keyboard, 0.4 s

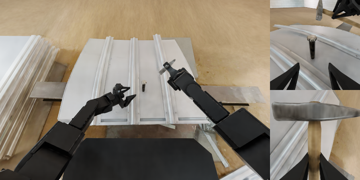R 230 538 396, 14 73 67, 71 -55 45, 18. L -17 588 328, 80 23 55, 58 -6 -81, 57. Base. Camera 808, 0 86 50, 100 -1 0

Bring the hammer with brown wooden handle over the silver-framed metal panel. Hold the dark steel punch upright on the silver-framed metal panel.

R> d16 f15 s5 k7 e8 j5 x18 L> a29 r28 s29 l1
